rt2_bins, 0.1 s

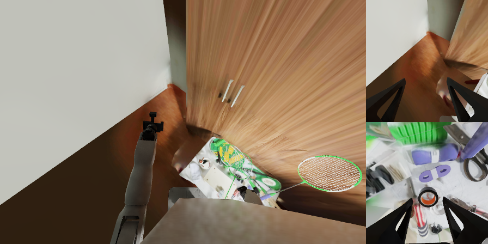R 138 -417 37, 6 -16 -99, -93 -37 1, 68. L 585 291 470, 76 9 -64, -1 -99 -15, 89. Base. Camera 163 62 1208, 50 3 -86, 1 -100 -3

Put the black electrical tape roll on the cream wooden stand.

0 128 128 126 128 128 128 60 128 128 128 128 128 128 3 128 128 128
